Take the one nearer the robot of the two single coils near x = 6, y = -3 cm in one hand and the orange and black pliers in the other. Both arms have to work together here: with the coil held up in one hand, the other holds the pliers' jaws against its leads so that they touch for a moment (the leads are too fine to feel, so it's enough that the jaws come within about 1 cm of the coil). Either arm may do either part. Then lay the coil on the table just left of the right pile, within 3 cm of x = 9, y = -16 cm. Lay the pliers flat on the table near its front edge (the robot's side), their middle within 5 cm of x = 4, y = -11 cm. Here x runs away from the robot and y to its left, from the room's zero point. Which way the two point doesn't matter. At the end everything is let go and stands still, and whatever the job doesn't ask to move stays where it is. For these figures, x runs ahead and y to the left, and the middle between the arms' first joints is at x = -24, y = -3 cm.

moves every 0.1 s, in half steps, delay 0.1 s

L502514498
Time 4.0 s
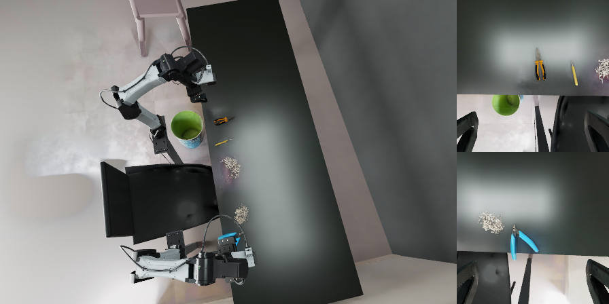C573 R510766228544589510522500402098 L472764401544589508520499402098

L504528499501498496500
L511550498502496492492
L510558492503496488492
L505554489503496488500
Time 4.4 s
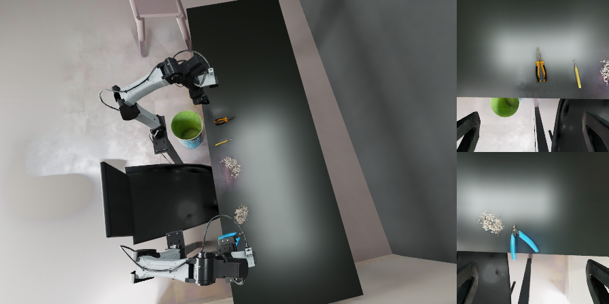C573 R510766228544589510522500402098 L474772401544589508521499402093

L504558491502494490493
L508562494503494488493
L508568492503492488500
L508570492503492488493
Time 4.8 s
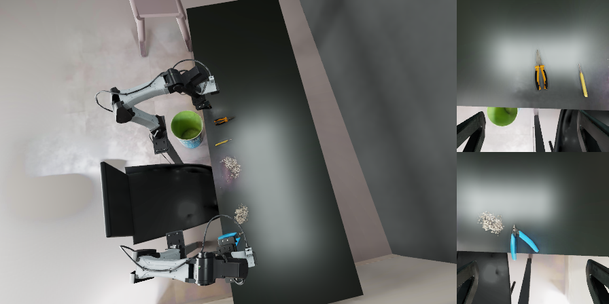C573 R510766228544589510522500402098 L476787400549586511523499403085

L510570492503492488493
L510570494504492491500
L510572494504492491493
L509572496503492488493
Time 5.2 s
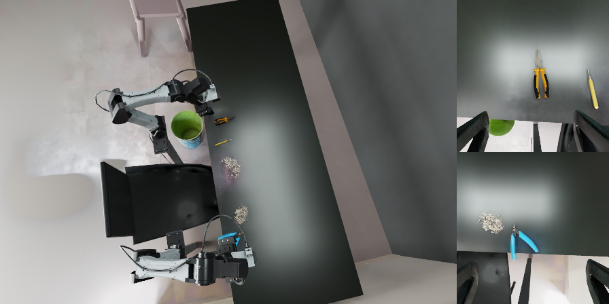C573 R510766228544589510522500402098 L478799399553584513525500403077

L509572496503492488500
L509572496502492490493
L510572494502492490493
L509570496502492492500
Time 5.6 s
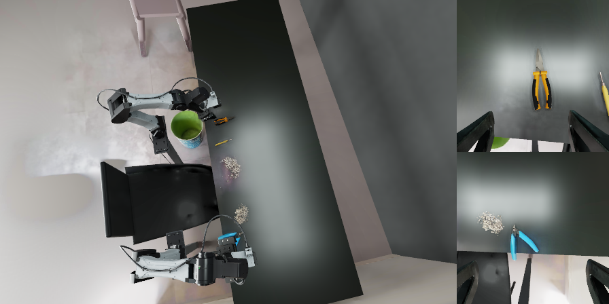C573 R510766228544589510522500402098 L481814399559579517528500404066

L503556497500492498500
L505546497500494498494
L513536499503494497494
L511536496
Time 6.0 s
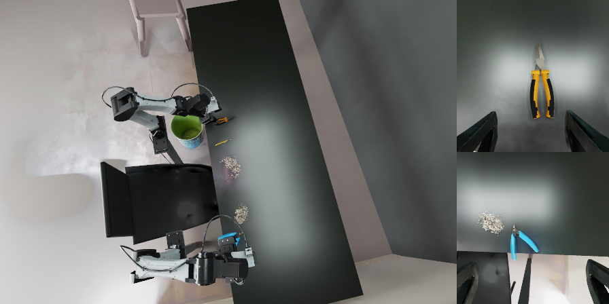C573 R510766228544589510522500402098 L482822398560578519530500405062

L507532497500496498500
L506522499
L506518499
L507516497
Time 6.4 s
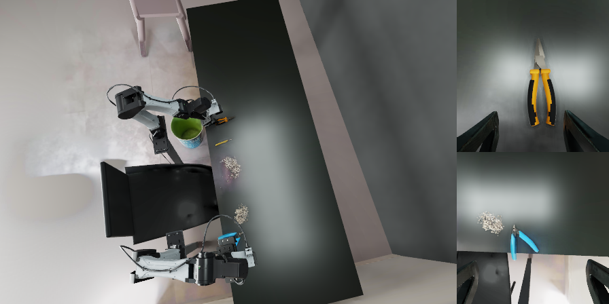C573 R510766228544589510522500402098 L483828398561577520531500405060

L507516497501498496500
L507516497
L505516497
L505508497
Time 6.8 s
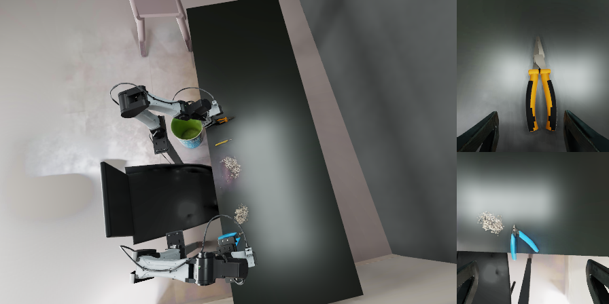C573 R510766228544589510522500402098 L484831397561576520531500405060

L504502499
L504498499
L504498499
L504498499
L504498499
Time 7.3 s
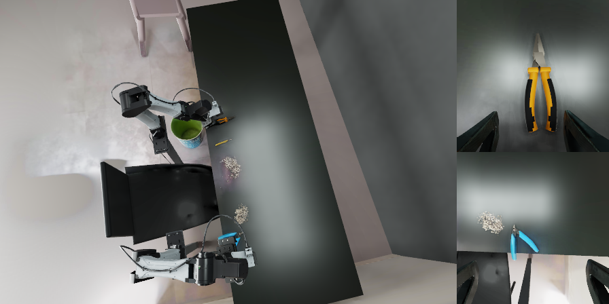C573 R510766228544589510522500402098 L484832397561576520531500405060

hold
hold
hold
hold
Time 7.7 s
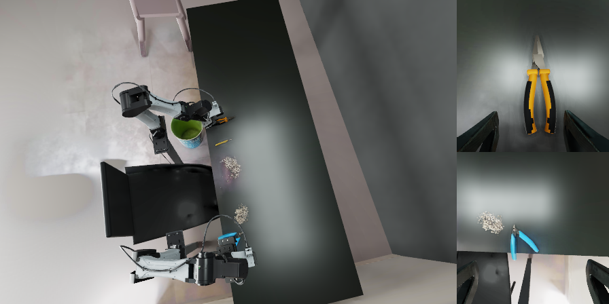C573 R510766228544589510522500402098 L484831397562576521532500405060

L507512495
L510520492
L508526490500498502500
L506522491
L505518497
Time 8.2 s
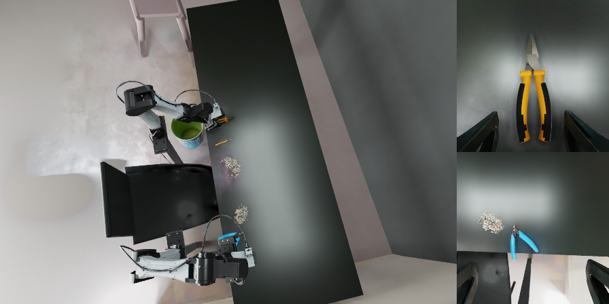C573 R510766228544589510522500402098 L486834396562576520531500405060

L503518503
L501518504
L500516502
L500512502
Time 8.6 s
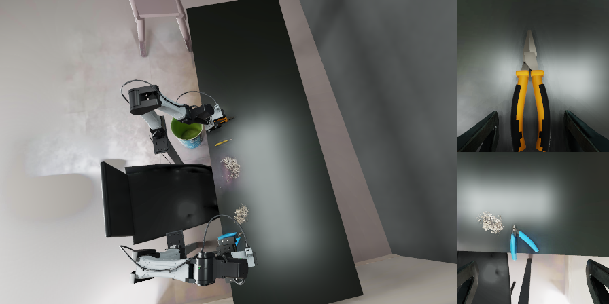C573 R510766228544589510522500402098 L487837396562576521532500405060

L500510502
L500506502
L498506502
L498506502
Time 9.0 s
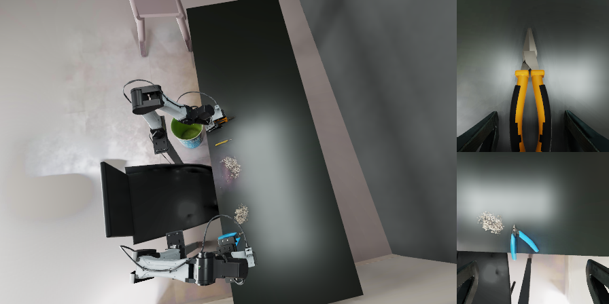C573 R510766228544589510522500402098 L488838396562575521532500405060

L498506502
L496504501
L496504501
L496504501
L496504501
L496504501
L496504501
L496504501
L498504502
L498504500
L498504500
L498504500
L498504500
L498504500500500502460
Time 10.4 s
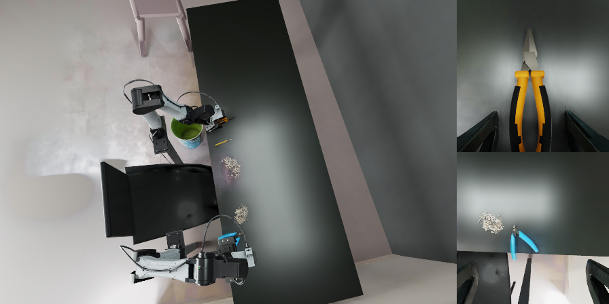C573 R510766228544589510522500402098 L488838396562575521532500405060

L498504500500500502460
L498504500500500502461
L498504498500500502469
L498502498500500502469
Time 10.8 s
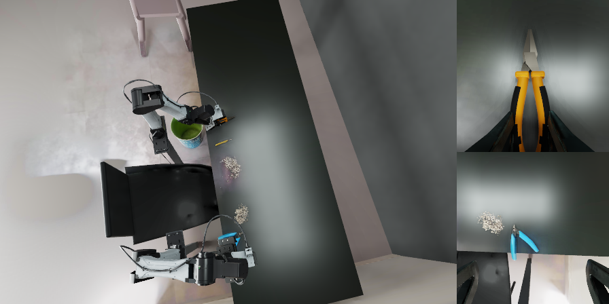C573 R510766228544589510522500402098 L488838396562575522533500405032

L498502500500500502469
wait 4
R498506508 L500492500500500498490
R498514516500498502500 L502482500
R494532538499494506492 L502462498502502492490
R492542556498492508492 L505442495503504488490
R491532541499498506500 L511444496503504486490
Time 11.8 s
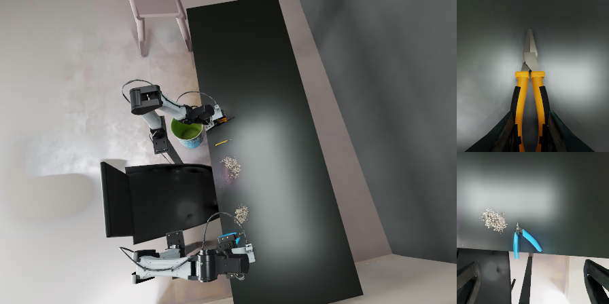C573 R509770232541590512527501404093 L486838395560577521533500405032

R491532539497500505492 L523438491504512480490
R494538546497500505492 L531430482503518476490
R491542549496498507500 L533424479504522474490
R491546551496500507493 L534430469503528476490
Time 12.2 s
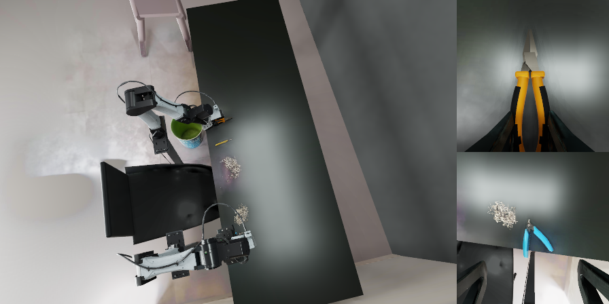C573 R508776241536592513532501405083 L484836394560578519530501404032

R494550554494500509493 L532438460503534478490
R495550550494500509500 L532442458502536480490
R495554550493500511492 L533442454501540478490
R494556554493500511492 L532442450501542478490
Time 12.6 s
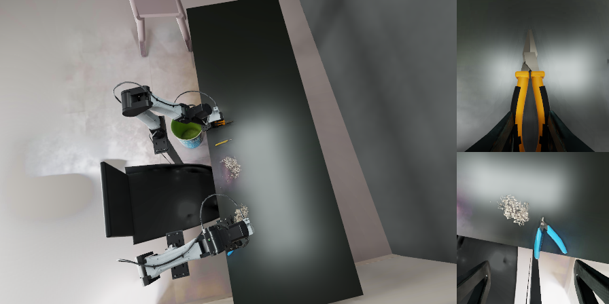C573 R506785252530594513538501407072 L485834390562578510515500401032

R494552552494500509500 L533440452501540478490
R494554552494500509492 L532440450501540478490
R494554554494498509492 L534438448499542477490
R494552552494498509500 L538434451499540475490
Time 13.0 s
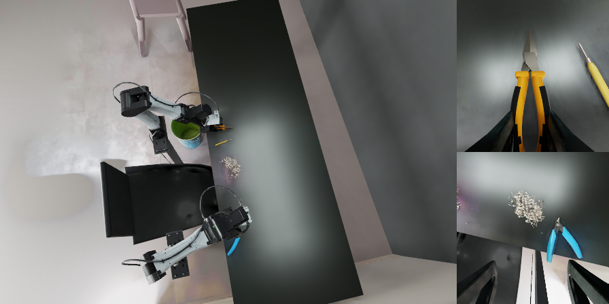C573 R505792260526596513541501409063 L484834384562578499501499400032

R492556554493498511492 L540430450500542473490
R494558556492498510493 L544424448500544471490
R493554552492498508500 L548422451501540469490
R492556554492498508492 L552418450499542469490
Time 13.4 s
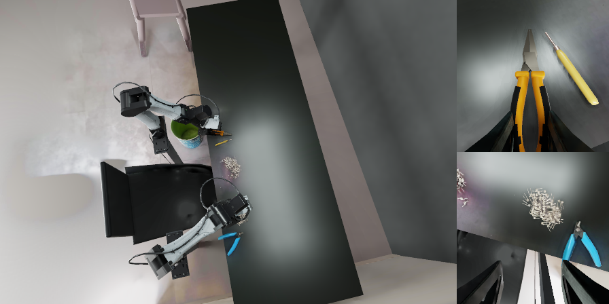C573 R504800270519597511546501411054 L483834378560579487484496401032

R494554556492496508492 L551420448499542469490
R494552552492496508500 L548422451498540471490
R496550556494496507493 L544426448498542473490
R498544565497496505493 L542430448498544473490
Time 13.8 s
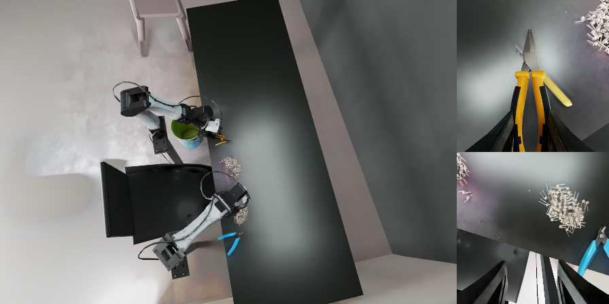C573 R501811280511599507551500414043 L484832372558578475466495406032

R500538566497496503500 L544432448496542472490
R503538570499496504492 L540434448495542474490
R502538574499494504492 L539432445495544474490
R502536572499494504500 L540432448495542474490
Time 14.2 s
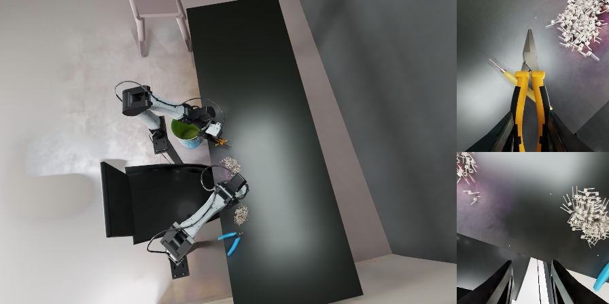C573 R500819287507600504554499416034 L485831367553577466452494412032

R498540573499496506494 L540432450496540472490
R500538574501496504494 L540434451494538474490
R499538569502498502500 L537436455494534474490
R499524551 L537438463494526474490
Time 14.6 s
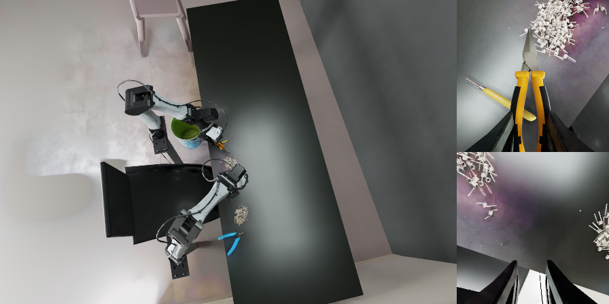C573 R500828298503600500558498419027 L485829361547577456438493422032

R498518545504500501500 L538438469494520474490
R502516546 L536440475495516476490
R500518547 L536442477495514478490
R497518540 L535442479495514478490
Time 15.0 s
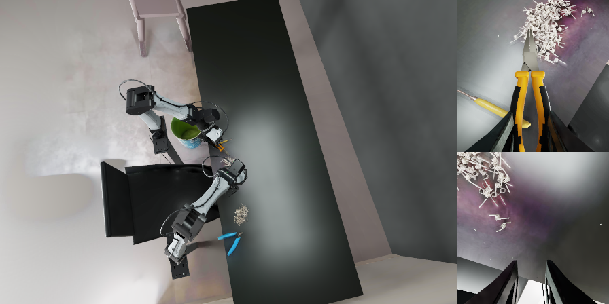C573 R499831302503600499559498420027 L486829359545576454434494425032

R498514536 L535442479493512476490
R500510535504502501500 L537442480493512476490
R500510535 L535442479493512476490
R499510533 L535442479493512476490
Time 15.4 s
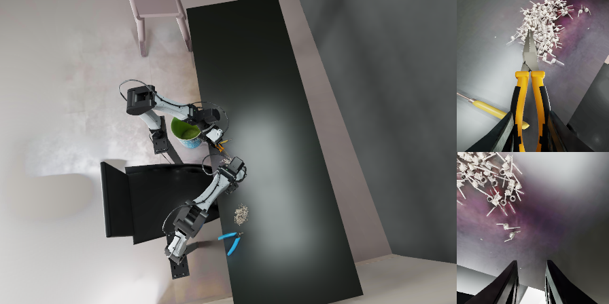C573 R499834305503600499559498420027 L486829359545576453433494426032

R497510530 L537442480493512476490
R500508529 L537442482495512478490
R500504527 L537442482495510478490
R501500523 L530450484494508480490
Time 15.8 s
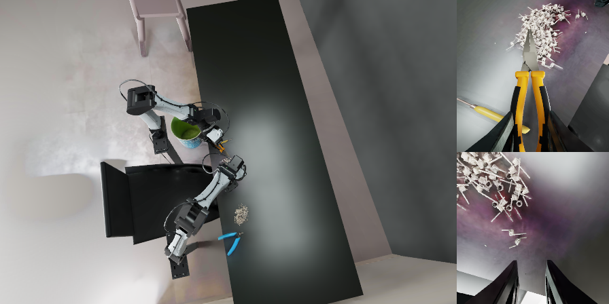C573 R499836306502600498559497420027 L488826357546573450430496429032

R501498523 L514470491497506487490
R501498523 L509478496498502491490
R501498523 L509480498500500492490
R498500516 L506484499
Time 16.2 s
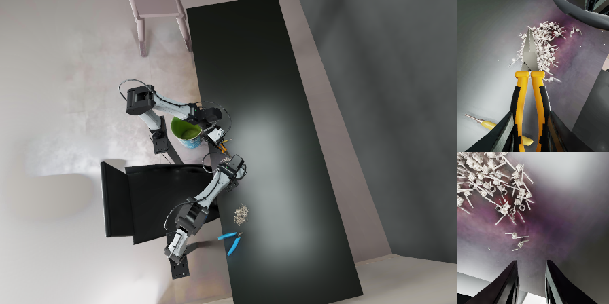C573 R499835308503600500559498419027 L490823356548571448428498430032

R498502508 L504492501
hold
hold
hold
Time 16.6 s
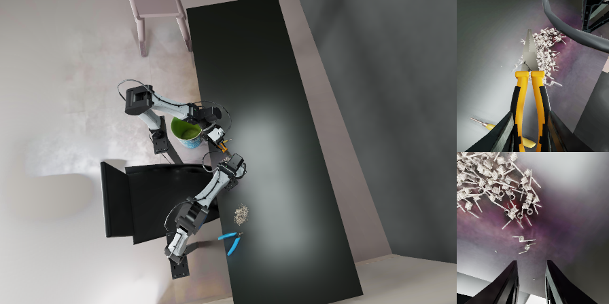C573 R499835309502600501559499419027 L490822356549570448428499431032

hold
R499510504
R496516507
R495520505498500502500
R494518501
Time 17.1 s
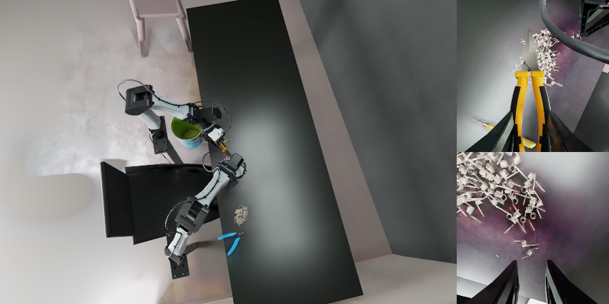C573 R499837310502600501559499419027 L490822356550570448428499430032

R498518500497500503500
R498510498
R500510498
R500510498
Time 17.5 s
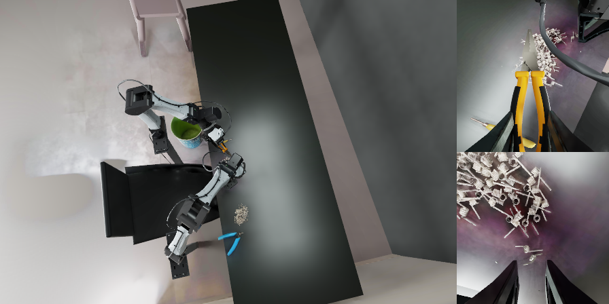C573 R498840310501600500559499419027 L490822356550570448428499430032

R500512498498500502500
R499514494
R499510494
R499504496
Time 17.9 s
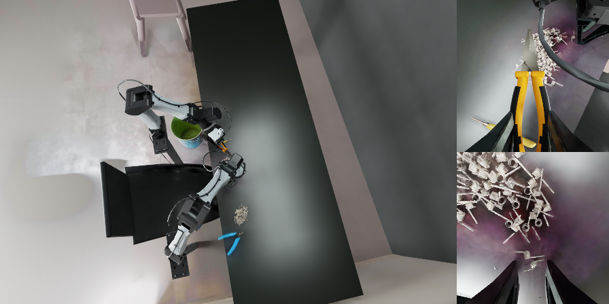C573 R498841311501600499559499419027 L490822356550570448428499430032

R499502496
R499502496
R501502496
R501502496
R499502496
R499502496
R501502496
R499502496
R501502496
R501502496
R501502496
R499502496
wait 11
R498502498498500500473
R498502498498500500473
R500502498500500500494
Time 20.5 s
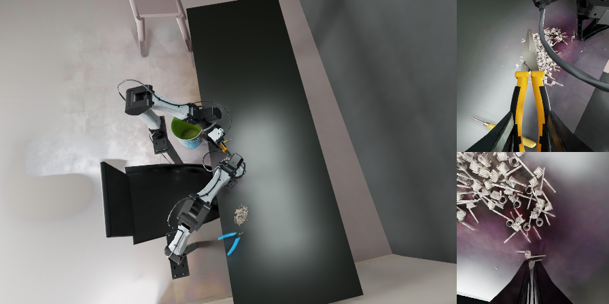C573 R498841311500600500559500419005 L490822356550570448429499430032

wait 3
R500494500
R502486500502500498497
R505468503509500496497
R509450504515500495497
R513438497527498498497
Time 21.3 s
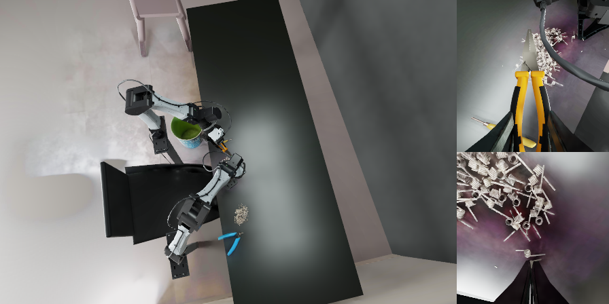C573 R497841309500600499559499419004 L490822356550570448429499430032

R523426497539496500497
R530418492546496504497 L499500487500502502490
R527420490552494507497 L499500475
R519428490551490509497 L504500448500506500490
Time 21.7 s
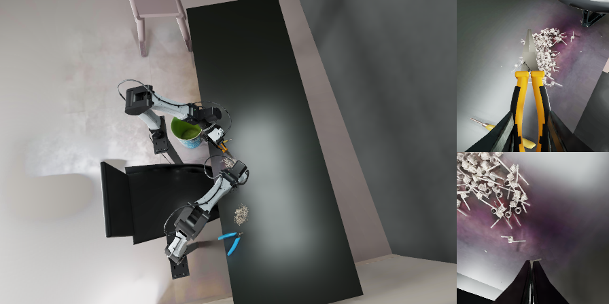C573 R501836305498599515558514419004 L490822354549570447427499431032

R515432489551486511497 L506500430500506500490
R510438500543486508497 L503506441
R509436504542486505497 L504510444500500508490
R511436505544486506497 L507512440500500508490
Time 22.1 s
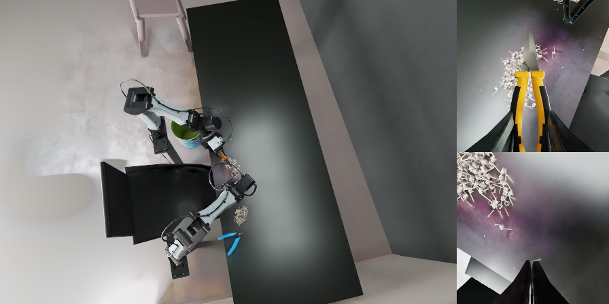C573 R503833301489594531558531424004 L490821343547569444423500436032

R514434503542488503497 L510508437
R516436503540490503497 L519496445500500500490
R511438507537490500497 L522494456
R510440508533490499497 L521494462502498500490
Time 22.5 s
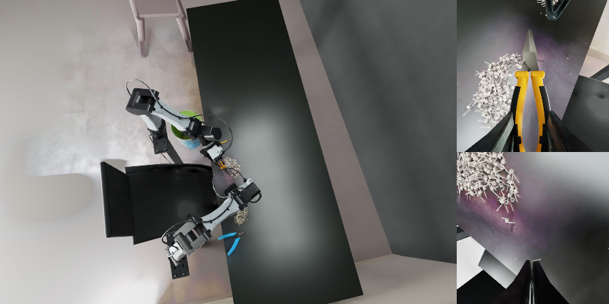C573 R504830298483589543557545431004 L490822332543570442421499439032

R510444508530492496497 L520496467
R510444508528492496497 L518496473
R508448508524494495497 L517496479
R508448508522494495497 L518496484500498498490
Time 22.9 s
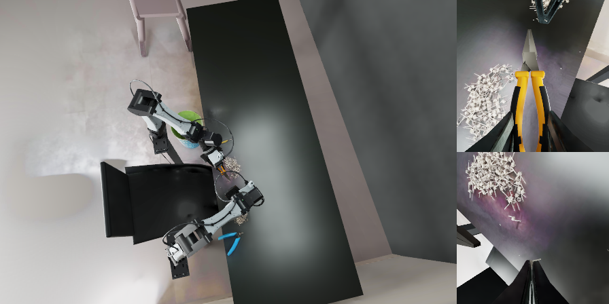C573 R505828298480585549557550435004 L490823327542570442420498440032

R506450508522494495497 L520494484
R509450506520496494497 L518494482
R509450504520496494497 L517494479
R507452506518496494497 L518494485
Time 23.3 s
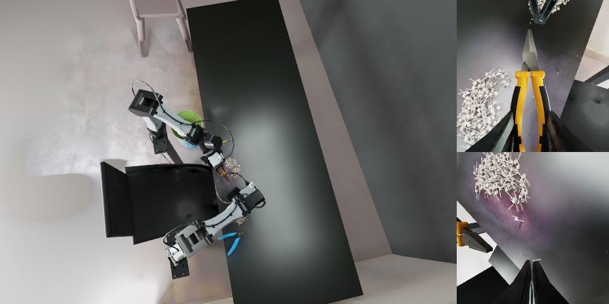C573 R506827297479583552558554438004 L490823324541570442420498441032

R506454508516496493497 L518494492
R504454509513498495497 L517494496
R506456510513498495497 L517494498
R508456510514498493497 L517494498
